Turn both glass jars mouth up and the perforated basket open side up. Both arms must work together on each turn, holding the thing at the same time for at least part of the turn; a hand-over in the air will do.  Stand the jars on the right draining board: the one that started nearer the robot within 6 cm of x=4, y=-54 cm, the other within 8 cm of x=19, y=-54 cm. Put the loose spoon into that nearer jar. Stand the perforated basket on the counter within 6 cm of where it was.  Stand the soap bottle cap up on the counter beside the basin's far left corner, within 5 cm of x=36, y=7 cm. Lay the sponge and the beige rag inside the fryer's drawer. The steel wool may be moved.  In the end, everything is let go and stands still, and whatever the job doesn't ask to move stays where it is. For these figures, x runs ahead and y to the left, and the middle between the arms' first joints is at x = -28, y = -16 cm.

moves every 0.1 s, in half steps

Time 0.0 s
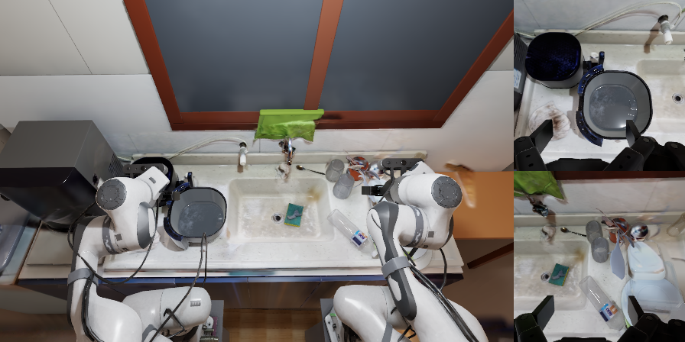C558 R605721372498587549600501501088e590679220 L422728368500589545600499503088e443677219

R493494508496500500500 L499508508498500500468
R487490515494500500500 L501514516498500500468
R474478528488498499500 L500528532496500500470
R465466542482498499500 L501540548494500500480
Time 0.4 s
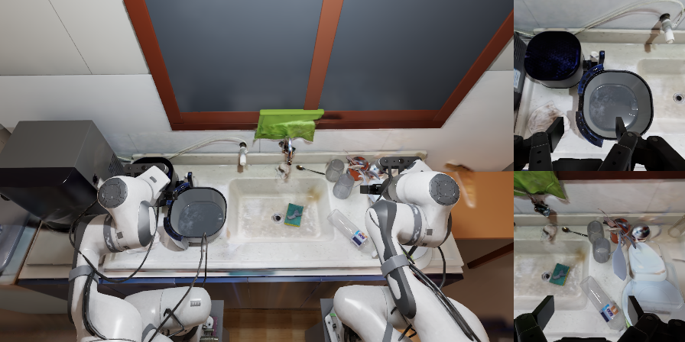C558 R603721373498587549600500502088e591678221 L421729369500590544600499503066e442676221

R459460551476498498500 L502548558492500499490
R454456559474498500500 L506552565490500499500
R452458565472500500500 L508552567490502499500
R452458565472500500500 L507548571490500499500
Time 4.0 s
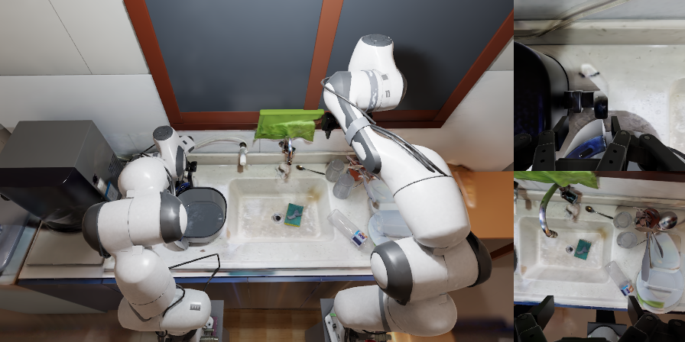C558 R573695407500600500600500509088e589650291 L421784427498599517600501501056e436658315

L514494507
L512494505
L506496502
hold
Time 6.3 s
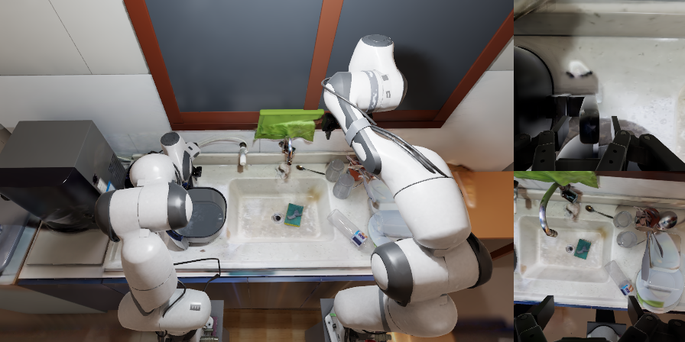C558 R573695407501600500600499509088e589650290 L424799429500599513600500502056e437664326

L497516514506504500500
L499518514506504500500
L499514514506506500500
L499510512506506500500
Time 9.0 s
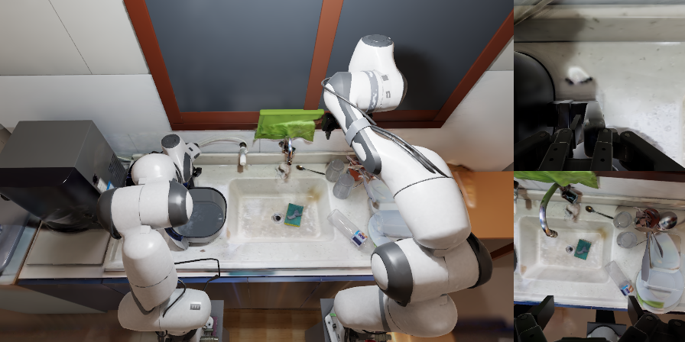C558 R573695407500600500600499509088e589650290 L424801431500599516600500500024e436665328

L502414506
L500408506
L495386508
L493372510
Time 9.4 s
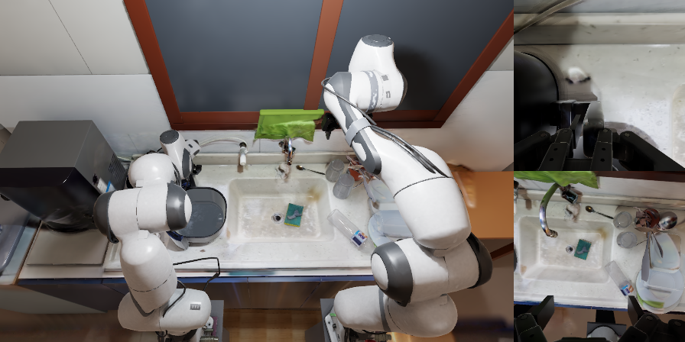C558 R573695407500600500600499509088e589650290 L425795431501599515600499500024e437663324

L491362509
R492500501498504500484 L493356508500498498490
R486500501498510500484 L494354504500498494490
R480498501498514500487 L494354502501498492490
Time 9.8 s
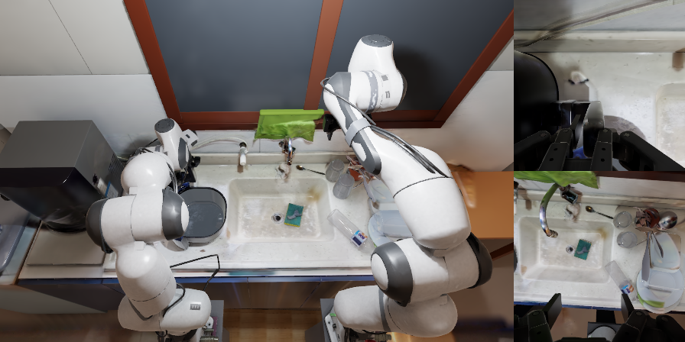C558 R572695407501600500600499508073e589650290 L426780431503599515600496500024e437659317

R482498501500514500500 L490386501500498494490
R472498500500522500500 L492386499501500488490
R464498500500530500500 L496386496501500482490
R454496499498536502500 L500374496502500476490
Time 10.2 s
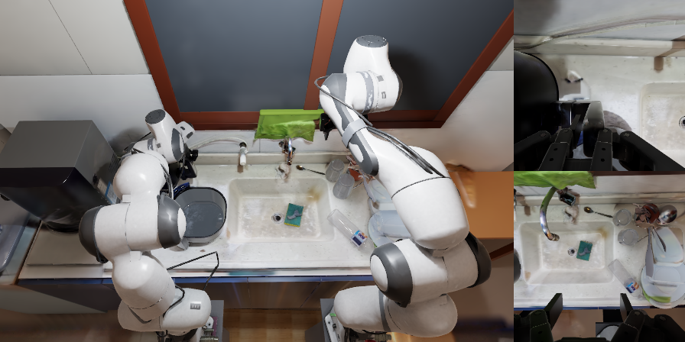C558 R569695406501600500600499499072e589650290 L428768431511598515599489501024e436656311

R462496499498528502500 L494390498501502482490
R462496499498528500500 L496384498501502480490
R460494501500532500500 L502380496501502478490
R452494501500538500500 L506372494502500474490
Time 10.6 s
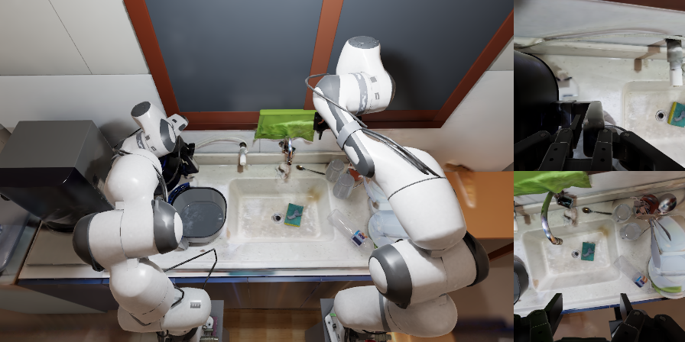C558 R565695406501600500599499487072e588650290 L430759430521597515598478501024e435655308

R444492502500542500500 L509364493502500470490
R440492502498544502500 L511360489504500468490
R446492504498540502500 L509372489504502470490
R442492504498544502500 L513376485504502468490
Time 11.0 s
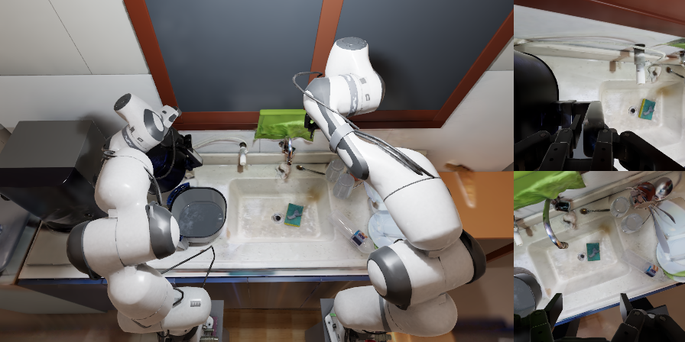C558 R557695404500600501594500466072e587651290 L434743428539591516592461501024e434654303

R436492504498548500500 L519376483502502464490
R448492505498538500500 L513398487502502474490
R444492504498540500500 L515402485502500472490
R440490502498546500500 L521404481502500468490
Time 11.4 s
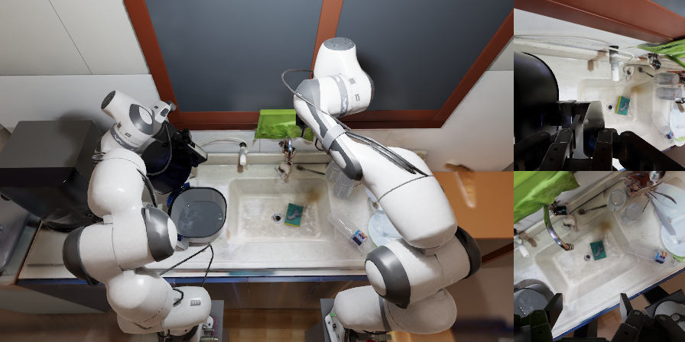C558 R550695404500600501585500448072e586651292 L439734426553583516584446502024e434653301

R432490502498554500500 L532404474503500462490
R426490501498556500500 L534404470503502458490
R424490501496558500500 L536404468503502458490
R426490501496558500500 L536406464503500458490
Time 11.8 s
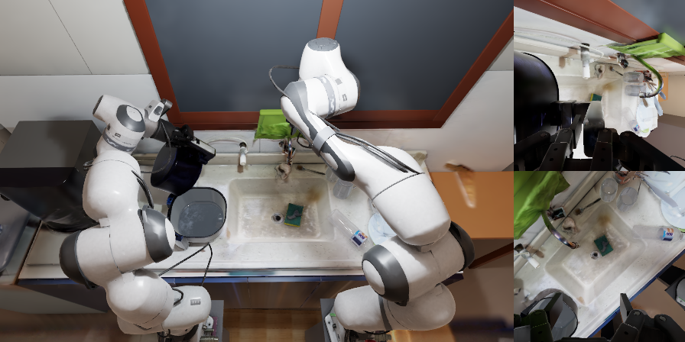C558 R541695403500600501571501430072e584651294 L445726424567572516573431502024e433653300

R428490501496558500500 L539410462503500458490
R430490499496558500500 L543416457503500456490
R430490497496558498500 L545422453503500454490
R430490497496558498500 L545426451503500452490
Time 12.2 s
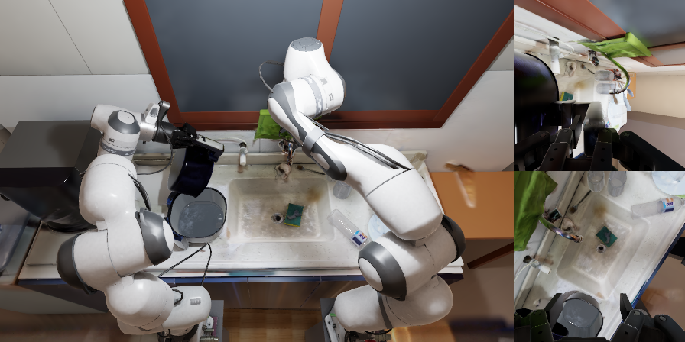C558 R531694403498600501549502413072e583652297 L453719420581556516556417502024e433652298

R430490497496558496500 L547432449503500450490
R434490498494558496500 L548436447503500450490
R434492498494554496500 L550444447503500448490
R434494498494550496500 L550448445504500446490
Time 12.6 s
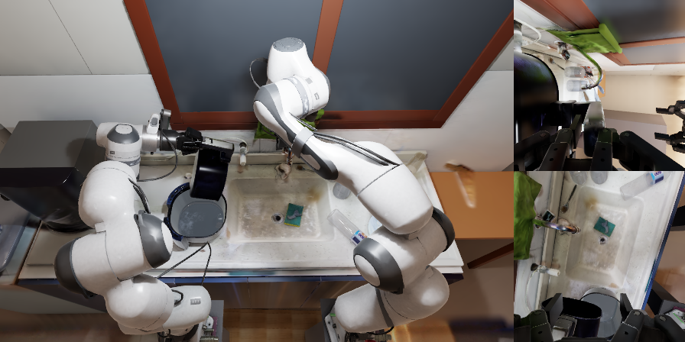C558 R519693402497600502521502402072e580653301 L463715415593531517531405502024e433652296

R432496498494540494500 L552450445506500444490
R432500498494534494500 L552452445506500442490
R430502499494524494500 L552450445506500442490
R428504501496516494500 L552450445506500442490
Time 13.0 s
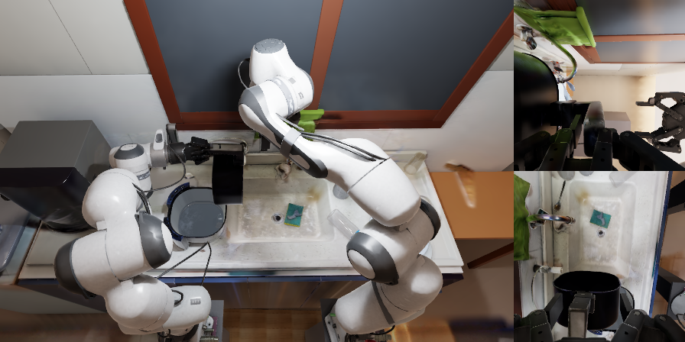C558 R508694401498600501507501400072e577655307 L472714408598505518504400502024e433652296

R430508501496510496500 L553450449506502442490
R432512502496508496500 L553452451506502442490
R448524501496508496500 L534454466505502456490
R462534501496506494500 L515458481504502472490
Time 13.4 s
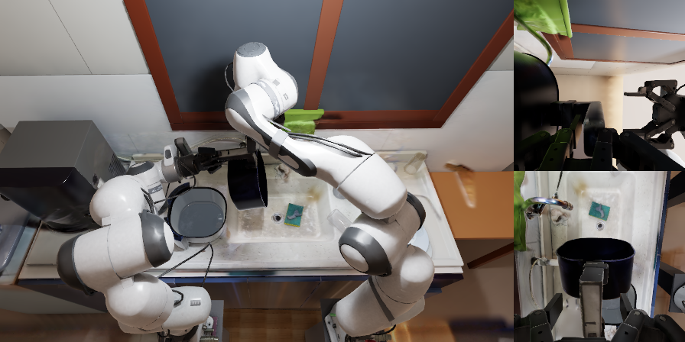C558 R499697400498600500505500400072e573657311 L481714402596482520481402502024e433652297

R476528502496506494500 L501454490505504484490
R486528505498506496500 L492448495507504488490
R490528505500506496500 L492446495507504490490
R494528504502504496500 L492448495507504490490
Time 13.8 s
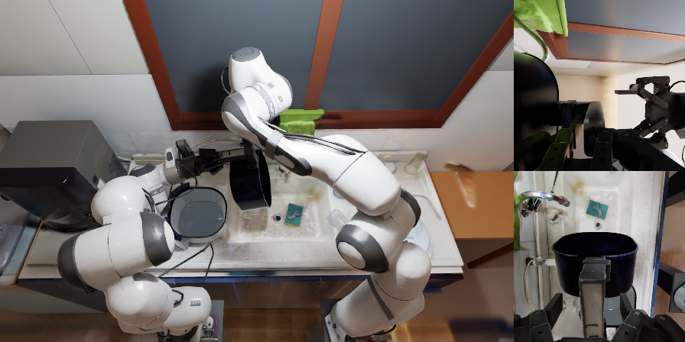C558 R497701401499600499505499400072e572658313 L481714402596479520478402502024e433652298

R496530502502504496500 L492456497504504494490
R498526500502504496500 L492468499
R500522498502504496500 L496480500
R502520496502504496500 L498492498
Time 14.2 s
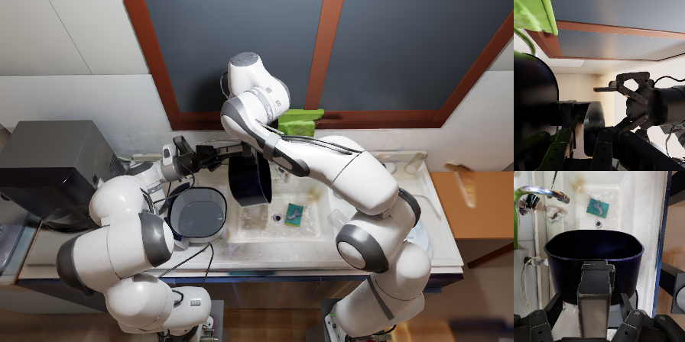C558 R496705402498600499505499400072e572658313 L480708402595476518476403499024e433652297

R504520496502506496500
R506518494502506496500 L502504498
R506512494502506496500 L502506498
R509506493502506496500 L502506498
